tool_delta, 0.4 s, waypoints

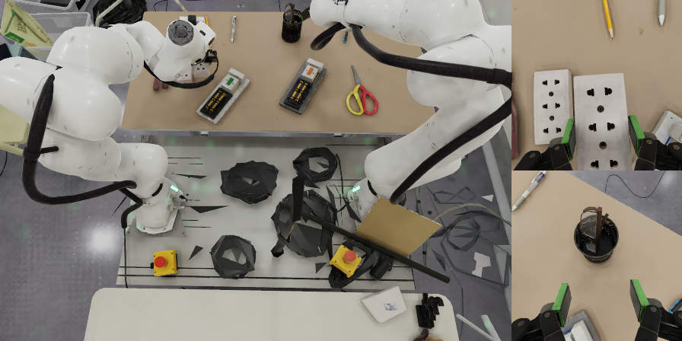R 189 809 914, -32 82 47, 83 0 56, 66. L -225 911 785, -4 88 47, 100 0 7, 59. Camera 987, -2 94 35, 100 2 0

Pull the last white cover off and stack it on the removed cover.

R501500500500500500501 L507465511500500500460
